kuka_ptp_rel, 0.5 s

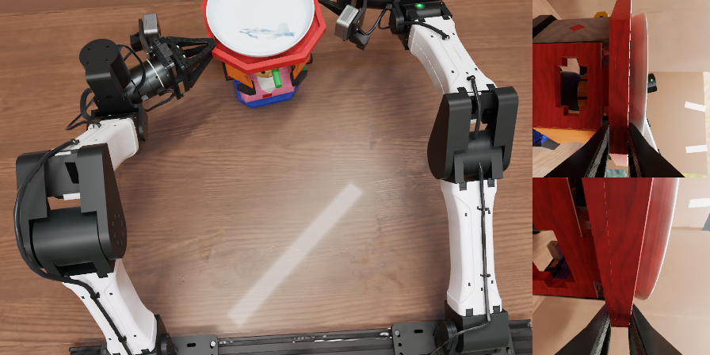R joints 3 153 133 6 -77 -106, 608 -50 202, 19 98 -3, -2 4 100, 16. L joints 3 117 65 45 63 -82, 497 134 198, 50 -87 -4, -1 -4 100, 16. Camera 30 52 850, 33 0 -94, -6 -100 -2

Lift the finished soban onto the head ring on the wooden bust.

R: PTP_REL {A1 0.02, A2 0.79, A3 -1.71, A4 2.39, A5 0.04, A6 0.00}
R: GRIP(0.0)
L: PTP_REL {A1 0.06, A2 2.04, A3 -0.76, A4 2.63, A5 0.09, A6 0.07}
L: GRIP(0.0)
